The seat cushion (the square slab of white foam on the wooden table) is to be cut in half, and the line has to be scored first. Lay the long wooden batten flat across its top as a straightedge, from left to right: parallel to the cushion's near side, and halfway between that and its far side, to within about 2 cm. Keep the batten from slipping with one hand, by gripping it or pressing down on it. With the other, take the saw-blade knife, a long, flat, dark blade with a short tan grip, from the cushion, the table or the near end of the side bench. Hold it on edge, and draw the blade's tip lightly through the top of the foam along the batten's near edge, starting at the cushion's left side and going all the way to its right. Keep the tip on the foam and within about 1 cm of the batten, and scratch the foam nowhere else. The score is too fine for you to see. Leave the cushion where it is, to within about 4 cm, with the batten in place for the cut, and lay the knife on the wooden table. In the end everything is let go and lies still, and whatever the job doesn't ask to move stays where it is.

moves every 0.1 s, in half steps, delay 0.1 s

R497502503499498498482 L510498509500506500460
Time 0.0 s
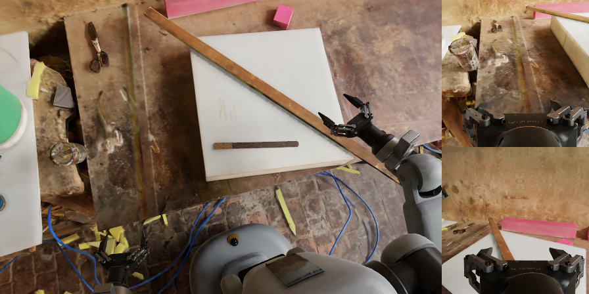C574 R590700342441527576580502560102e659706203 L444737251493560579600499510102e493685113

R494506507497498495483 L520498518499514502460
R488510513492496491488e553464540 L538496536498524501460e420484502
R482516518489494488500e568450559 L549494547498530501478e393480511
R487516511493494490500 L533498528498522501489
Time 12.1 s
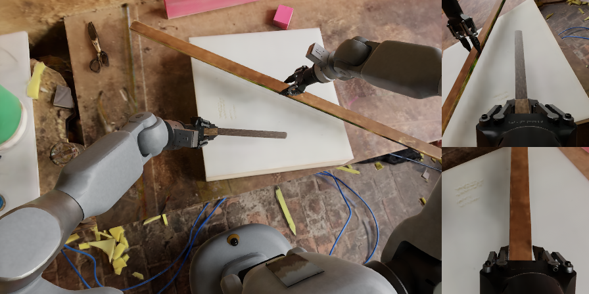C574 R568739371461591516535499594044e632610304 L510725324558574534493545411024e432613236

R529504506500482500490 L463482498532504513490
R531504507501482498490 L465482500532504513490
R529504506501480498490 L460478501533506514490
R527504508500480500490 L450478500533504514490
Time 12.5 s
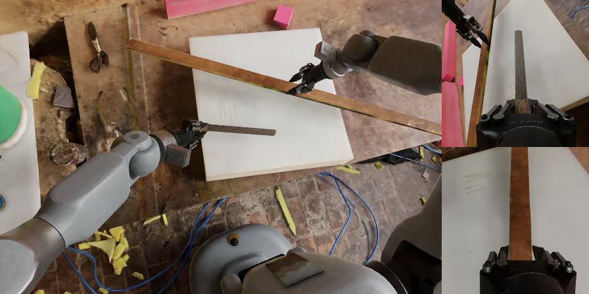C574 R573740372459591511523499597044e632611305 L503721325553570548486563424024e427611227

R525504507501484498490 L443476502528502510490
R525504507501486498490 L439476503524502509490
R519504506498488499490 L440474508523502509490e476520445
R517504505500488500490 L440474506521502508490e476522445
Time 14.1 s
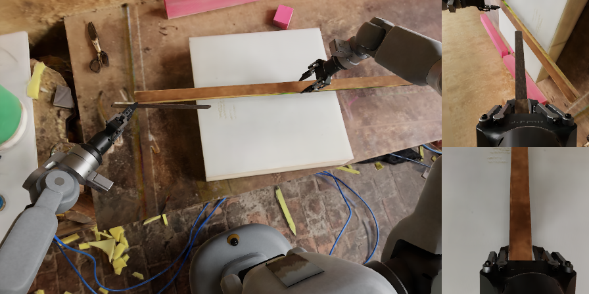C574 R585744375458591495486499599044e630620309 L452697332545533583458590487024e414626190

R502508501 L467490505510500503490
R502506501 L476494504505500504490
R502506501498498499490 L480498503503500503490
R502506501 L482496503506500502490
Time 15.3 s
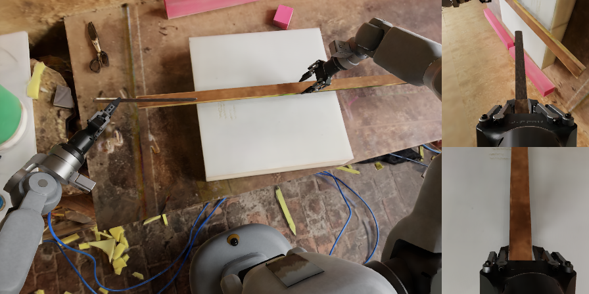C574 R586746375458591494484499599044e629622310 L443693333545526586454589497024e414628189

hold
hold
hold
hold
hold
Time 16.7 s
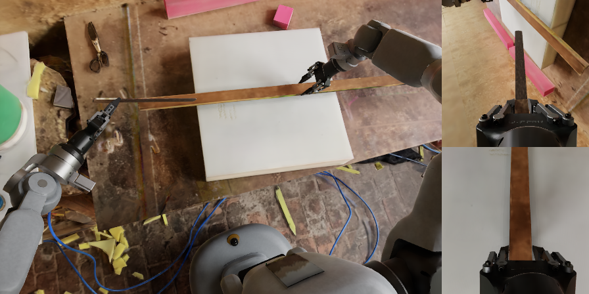C574 R587748375459591494484500599044e630624311 L442693333545526586454589497024e414628188

R498510501
R496510501
R496510501
R495510503
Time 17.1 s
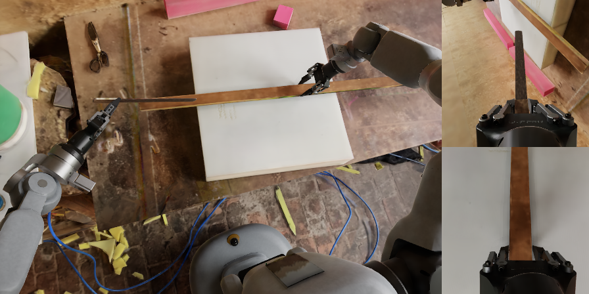C574 R587751375459591494484499599044e630626311 L442693333545526586454589497024e414628188

R496510501
R500500500
R500500500
hold
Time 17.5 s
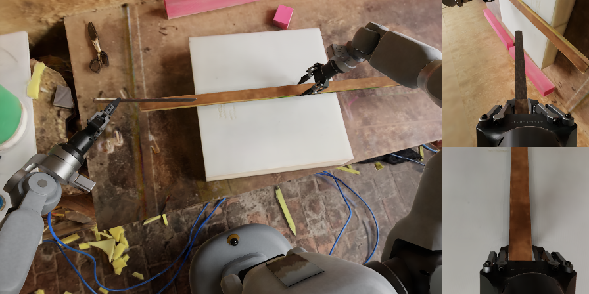C574 R587751376458591494484499599044e629626311 L442693333545526586454589497024e414628188

hold
R500502500500500500528
R500502500500500500528
R501502498500500500523
R501502498500500500507
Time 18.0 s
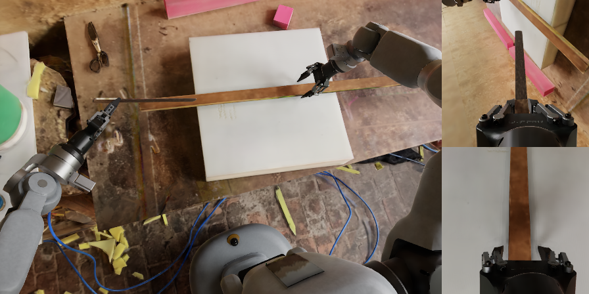C574 R587751376458591494484499599067e629626311 L442693333545526586454589497024e414628188

R501502496
hold
hold
hold
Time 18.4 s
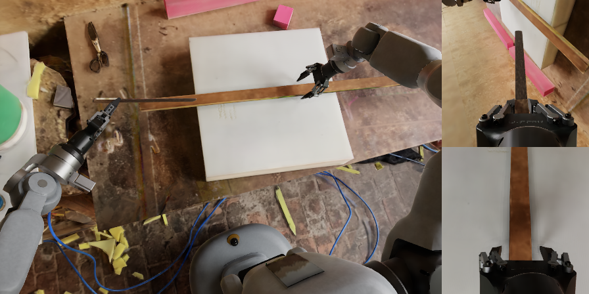C574 R587751376458591494484499599070e630626311 L442693333545526586454589497024e414628189

R530494504501500496500 L501510502
R560488509500500494500 L503520505
R554488509 L505520504
R555494512502502494500 L505522506
R566498511502500492500 L508528509
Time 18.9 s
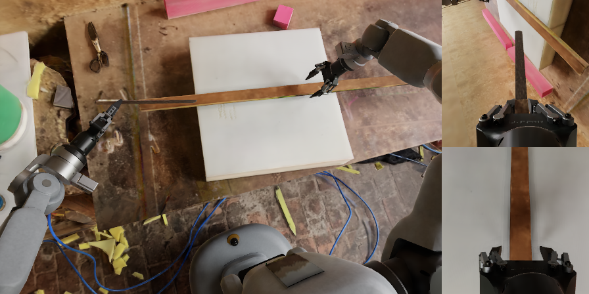C574 R596749377461592494484500599070e632626310 L443697334545526586454589497024e414628191

R577498514503500490500 L508536509
R549498510502502494500 L505520506
R547498509502502494500 L505520506
R562500510500500492500 L507526510
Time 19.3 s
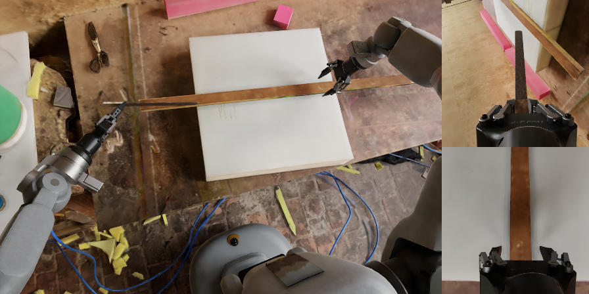C574 R608749379466594495483499599070e634626310 L444703335545526586454589497024e414628196

R578500512501502490500 L510536509
R550502508502502492500e516510494 L505520506
R550502506502500492500 L505520506
R554500509502500494500 L505524510
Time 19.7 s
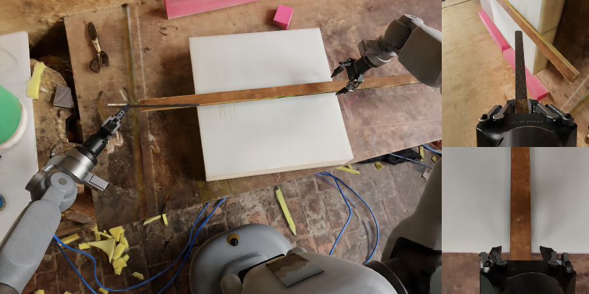C574 R620749380472596496483499599070e636627309 L445709336545526586454589497024e414630201

R562502510500502494500 L506530508
R552504507500502494500 L504522507
R542506506 L505514506
R534508504501500496500 L503508505
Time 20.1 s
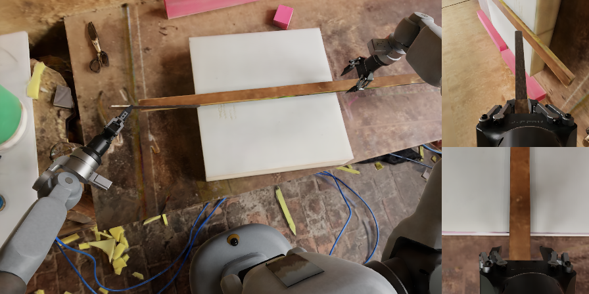C574 R630749382476597497483499599070e638630309 L446714337545526585454589497024e414631205

R530510503 L503506505
R522508502 L503504505
R520506502499502498500 L503502503
R514504502 L501500502
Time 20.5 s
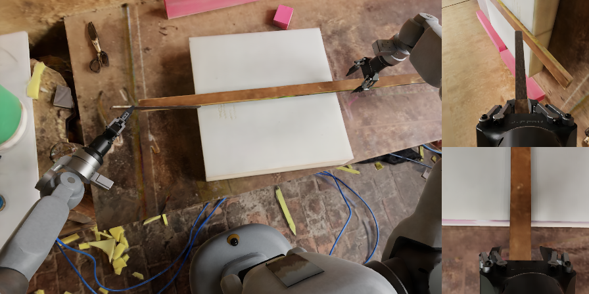C574 R635750383478597497483499599070e638632309 L446716338545526585454589497024e414632206

R512504503 L501502502
R510504501 L503502505
R510504501 L503502505502502501490
R510504501501500498500 L503500503
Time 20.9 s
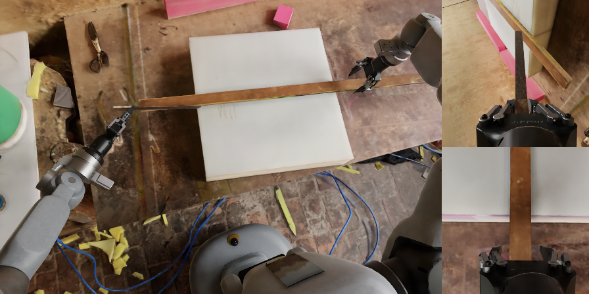C574 R638751383478598497484500599070e638633309 L446717338545526585454589497024e414632207

R506504500501500498460
R502502499500500500460
R500500500500500500465
R502500501500500500482
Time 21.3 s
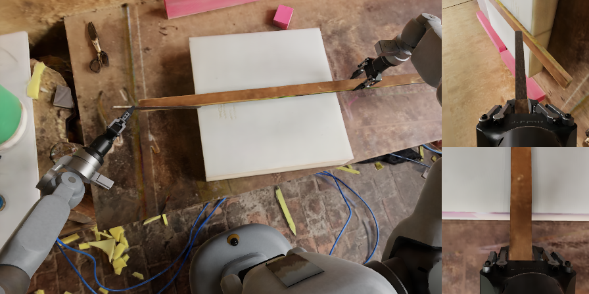C574 R638751383479598497483500599043e639634309 L446717338545526585454589498024e414632208

R502500501500500500482
R500500500500500500482
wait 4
L501504502
L501508504
L499508504
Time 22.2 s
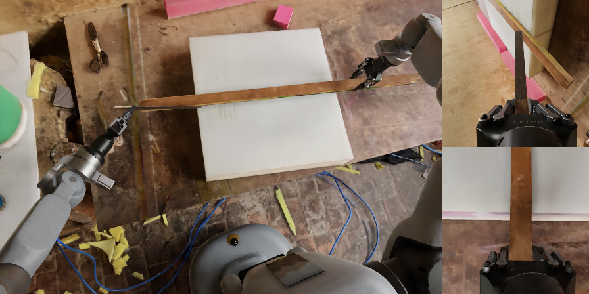C574 R638751383479598497483500599043e639634309 L447717339546526585454589498024e414633208

L498508506
L500510506
L500510506
L497506503
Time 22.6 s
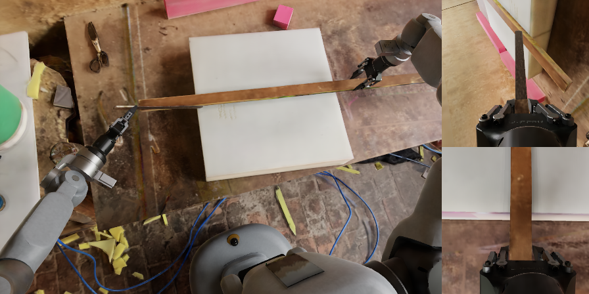C574 R638751383479598497483500599043e639634309 L448719339546526585454589498024e415633210

L497504503
L498506506
L500510506
L499506504
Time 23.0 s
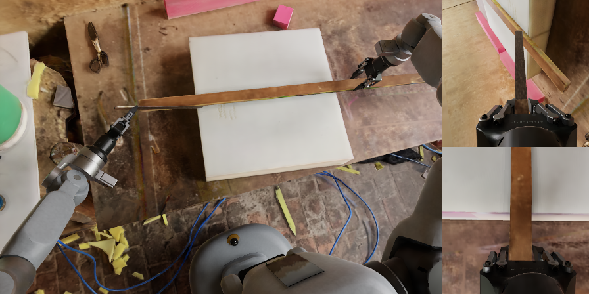C574 R638751383479598497483500599043e639634309 L448721340546526585454589498024e415634212

L496504505
L498506508
L498508508
L498506508
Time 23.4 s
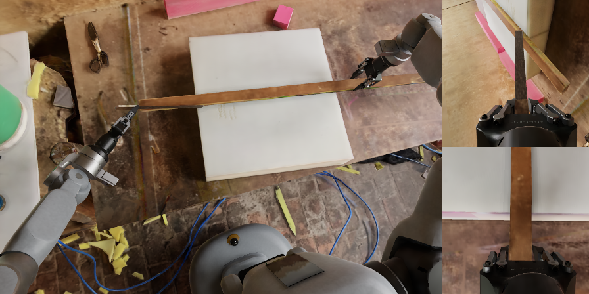C574 R638751383479598497483500599043e639634309 L448722341546526585454589498024e415635214

L495504511
L494502513
L495504511
L495506511
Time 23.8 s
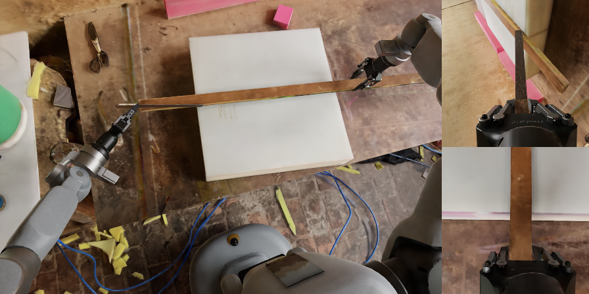C574 R638751383479598497483500599043e639634309 L448723343546526585454589498024e416636216

L496504507
L494506505
L496510501
L496512501
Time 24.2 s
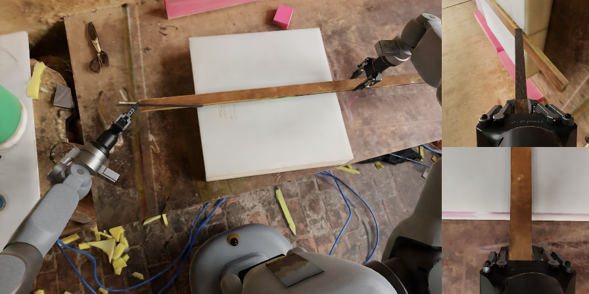C574 R638751383479598497483500599043e639634309 L448724344546525585454589498024e416637218

L498514499
L500500500
L500500500
hold
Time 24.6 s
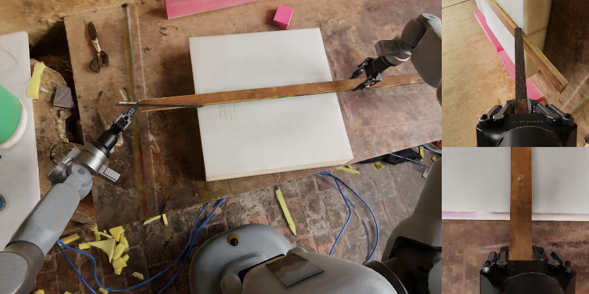C574 R638751383479598497483500599043e639634309 L448725345546525585454589499024e416637218

hold
hold
L507506498500498500490
L513508498502496499490
L534510497502496499490
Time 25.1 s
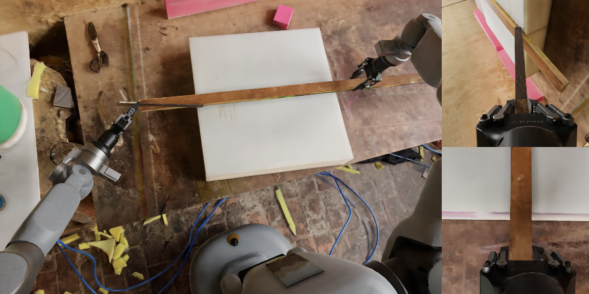C574 R638751383479598497483500599043e639634309 L448725345544524586454589499024e417637218

L550510500500496500490
L567510505
L576510505
L576512505
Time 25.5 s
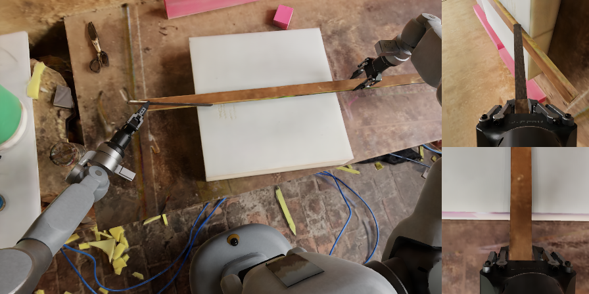C574 R638751383479598497483500599043e639634309 L457725347542523588453589499024e417638220

L574512505
L574512505
L574512505
L574512505498504499490
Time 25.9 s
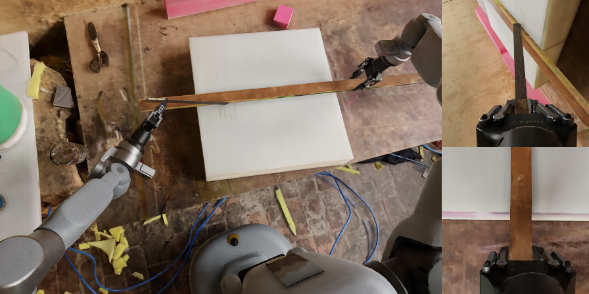C574 R638751383479598497483500599043e639634309 L471726349542523588454589499024e419638226

L574512505
L572512504
L572512504
L574514505
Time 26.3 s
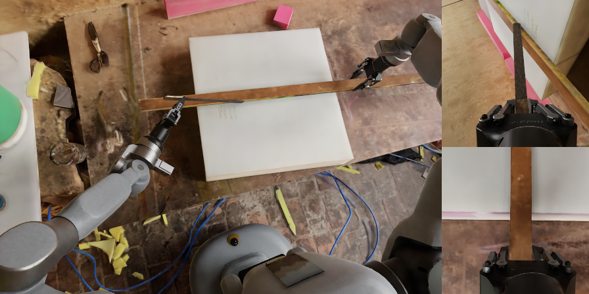C574 R638751383479598497483500599043e639634309 L485726352543523588454589500024e422639233

L572514504
L572514504
L572512504496502499490e529502544
L572512504e531500544
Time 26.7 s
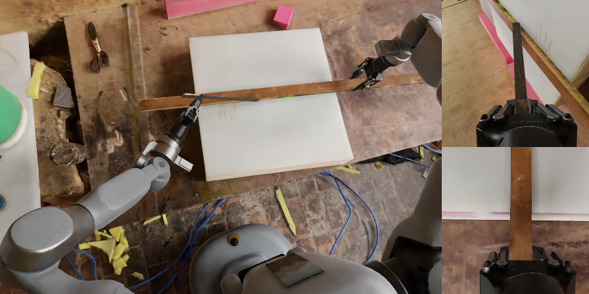C574 R638751383479598497483500599043e639634309 L498726354543523587454589500024e427641240

L570512504
L567514505498502499490
L570514504
L567514505
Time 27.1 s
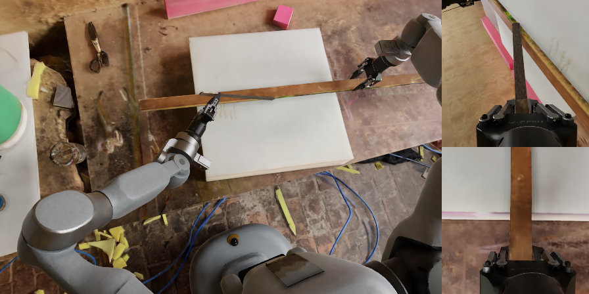C574 R638751383479598497483500599043e639634309 L511727356544522587454589500024e432642247

L567512507
L564512508496502501490e542502541
L564512508e544500542
L564510508
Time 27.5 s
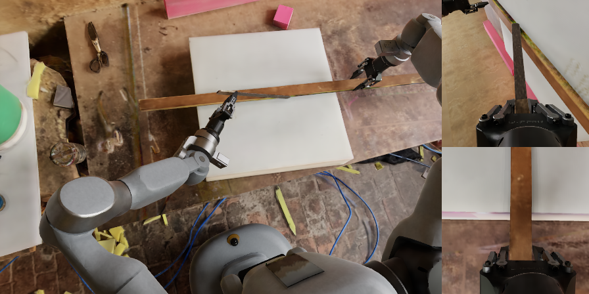C574 R638751383479598497483500599043e639634309 L526727359545523586455589500024e440644256

L564512508
L564514508498502499490
L564514508
L562514510
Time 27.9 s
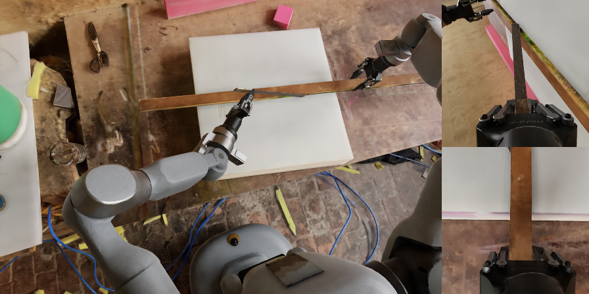C574 R638751383479598497483500599043e639634309 L540727361546523586455589501024e449646263

L564512508e549510531
L562514508e550510529
L564512508
L562514510
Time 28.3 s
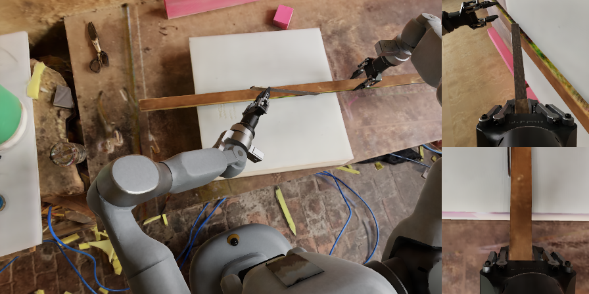C574 R638751383479598497483500599043e639634309 L554728364546522586455589501024e459648269

L558514508
L534512504
L526512503498502501490
L528512504
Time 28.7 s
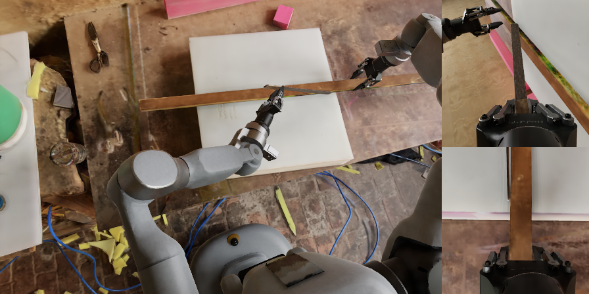C574 R638751383479598497483500599043e639634309 L563728365546522586455589501024e466651272

L530512503
L525512501
L516512501
L513512499e506516502
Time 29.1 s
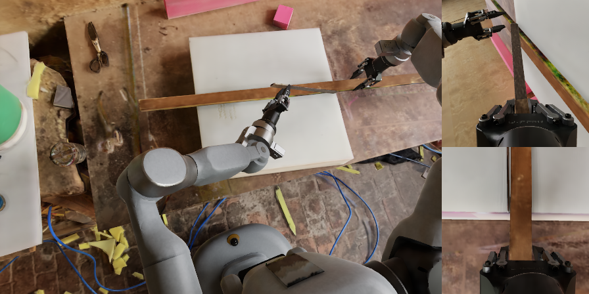C574 R638751383479598497483500599043e639634309 L569728367547522585455589502024e470651274

L511512499e504516499
L509512498
L508508500
L508506502
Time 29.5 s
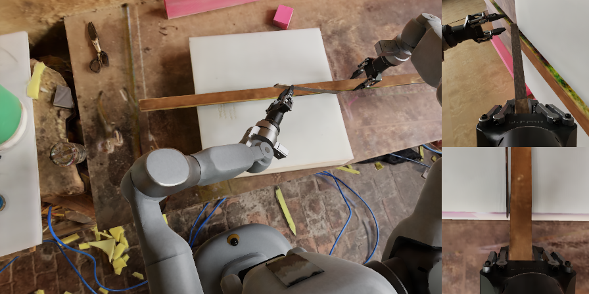C574 R638751383479598497483500599043e639634309 L572729367547523585455589501024e472654274

L506506502
L501506502
L499504502
L498504501
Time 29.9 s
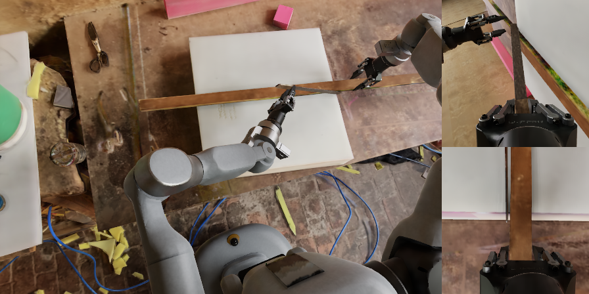C574 R638751383479598497483500599043e639634309 L574730367547523585454589501024e473654274

L498504501
L498504501
L498502501
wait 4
L499488498
L499474496
L499448489
L503428484
R500500500500500500540 L481434480494498492490
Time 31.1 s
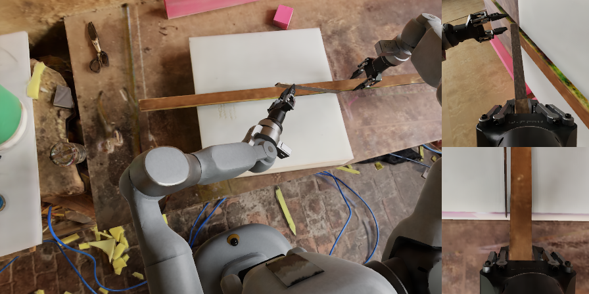C574 R638751383479598497483500599043e639634309 L572726366546525585454589499024e471650274

R500500500500500500540 L457454477487494488490e433482472
R502500501500502500535 L470474483492496493490e450498479
R502500501500502500515 L471482485492496491490
L456490481485496487490
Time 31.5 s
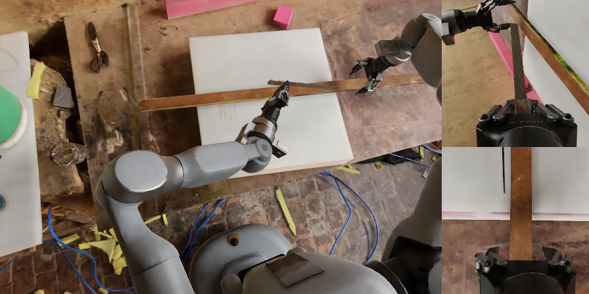C574 R638751383479598497484500599082e639634309 L564717363544529585459590490024e460645270

L431492486483492487490
L463484489492496491490
L468488487490496491490
L453488484485494487490e460468472
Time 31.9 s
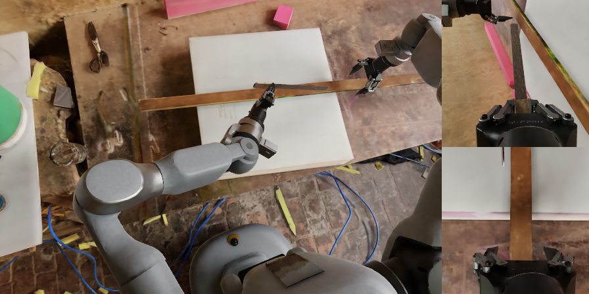C574 R639751383479598497484500599084e639634309 L553718360541536584466591478024e451643264

L432484489483492487490e454460464
L463486491492498493490
L461492491490496493490
L449494483484494489490
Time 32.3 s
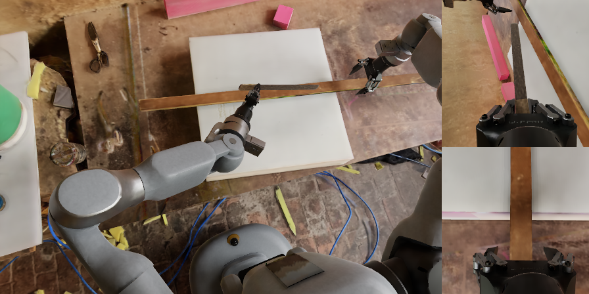C574 R639751383479598497484500599084e639634309 L541717358539542582474590466024e443638258

L432484491485490487490
L464484494492496491490e478474475
R499496502 L465486492492496491490e481472474
R499490502 L448490487486494490490
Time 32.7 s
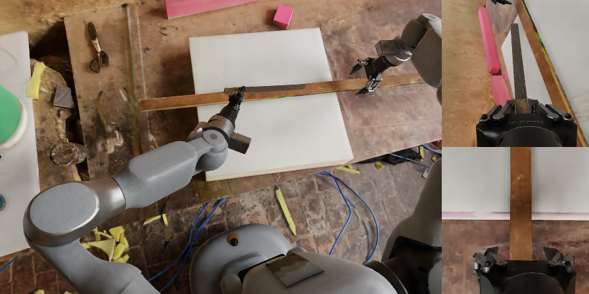C574 R639751383479598497484500599084e639634309 L530717356538549579482587455024e436635251

R498486501 L428492490484490489490
R498490499 L458490494492496491490
R501486496 L462490493490496491490
R503478497 L445492490484492489490
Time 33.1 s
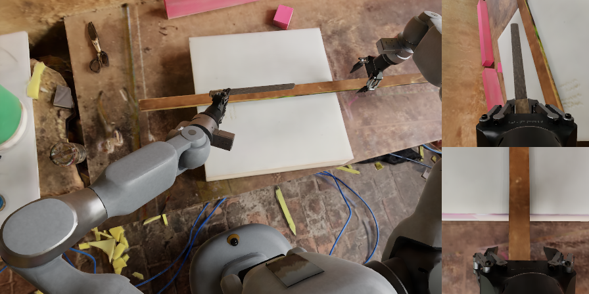C574 R638749384479598497484499599084e639632309 L519717354537553576490584446024e431632244

R502470501 L426484495485490487490
R502480501 L456484500492494491490
R502476499 L457490496493494494490
R505468497 L449500481486494490490
